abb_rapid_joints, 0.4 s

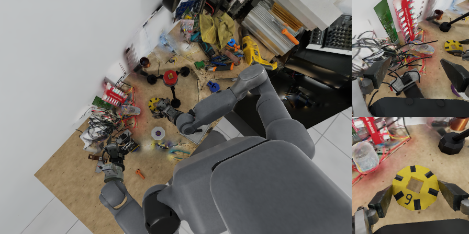R joints -8 70 -76 105 86 -3 64, 402 127 33, 63 36 -69, 50 -87 0, 81. L joints 114 -74 -71 -135 -21 31 36, 298 342 177, 79 -20 -58, -24 -97 1, 88. Camera 172 95 1094, 11 -5 -99, -39 -92 0
T_ROB_R: MoveAbsJ [-8.0,70.0,-75.9,104.5,85.6,-3.5,63.6], vmax, fine, tool0;
T_ROB_R: g_MoveTo 80.8;
T_ROB_L: MoveAbsJ [113.6,-74.1,-71.0,-135.0,-20.7,30.8,36.1], vmax, fine, tool0;
T_ROB_L: g_MoveTo 88.2;

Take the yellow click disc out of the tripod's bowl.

T_ROB_R: MoveAbsJ [-10.0,70.3,-75.5,103.0,83.9,-3.9,62.6], vmax, fine, tool0;
T_ROB_R: g_MoveTo 39.3;
